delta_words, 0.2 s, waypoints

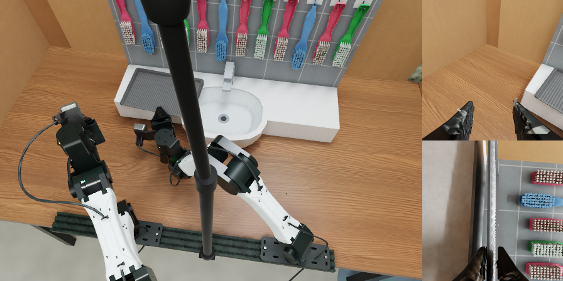R -180 859 632, -23 -1 97, -6 -100 -2, 7. L -371 696 478, -44 26 86, 89 0 45, 40. Camera 981, 0 86 51, 100 0 0

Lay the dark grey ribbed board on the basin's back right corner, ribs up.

R left 4 up 10 tipaway 1 ccw 1 tipleft 2 close 7 L down 1 tipright 1 open 1
